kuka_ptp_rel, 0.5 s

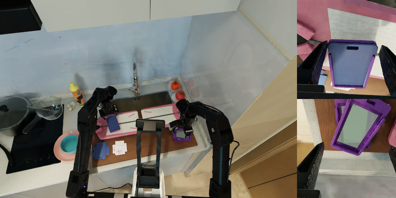R joints 25 105 -93 54 -10 -81, 352 -207 109, 0 0 -100, 97 24 0, 86. L joints -12 124 -131 73 6 -36, 435 255 85, 0 0 -100, 42 -91 0, 67. Camera -104 2 1071, 57 1 -82, 4 -100 1

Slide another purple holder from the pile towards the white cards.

R: GRIP(85.9)
L: PTP_REL {A1 1.67, A2 3.26, A3 -3.70, A4 0.40, A5 -0.87, A6 10.15}
L: GRIP(50.4)
